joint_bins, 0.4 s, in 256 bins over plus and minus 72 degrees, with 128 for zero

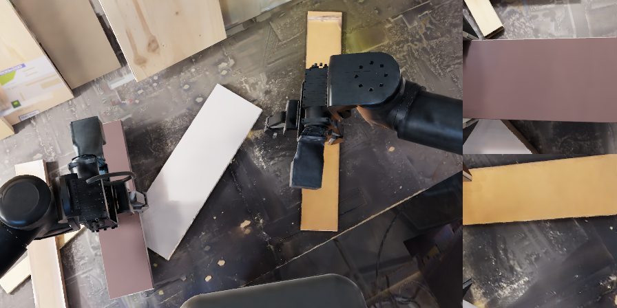R joints -58 -40 89 -89 33 -21 67, 404 -149 30, -1 1 -100, 27 96 1, 96. L joints -22 50 -47 -107 135 42 83, 311 202 50, -1 0 -100, 8 -100 0, 77. Camera 149 21 1093, 22 -3 -98, -15 -99 0

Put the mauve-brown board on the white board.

125 125 130 134 133 115 120 231 95 97 103 161 121 172 120 138
